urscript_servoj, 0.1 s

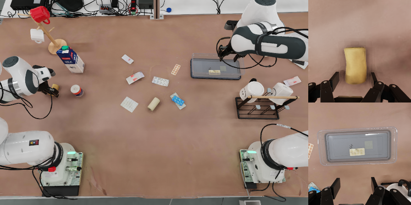R joints 13 -3 7 -134 2 131 23, 466 -354 215, 0 0 -100, -7 -100 0, 68. L joints 6 13 11 -157 -2 169 35, 366 660 14, -1 1 -100, -27 -96 -1, 71. Camera -85 18 1038, 36 1 -93, 0 -100 -2
servoj([0.2236, -0.0529, 0.1222, -2.3337, 0.0352, 2.2835, 0.4006]) # right
rq_move(60) # right
servoj([0.1103, 0.2201, 0.1897, -2.7325, -0.0363, 2.9577, 0.6176]) # left
rq_move(51) # left

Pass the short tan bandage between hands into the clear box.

rq_move(61) # right
servoj([0.1254, 0.2262, 0.1616, -2.7176, -0.0847, 2.9492, 0.6376]) # left
rq_move(53) # left
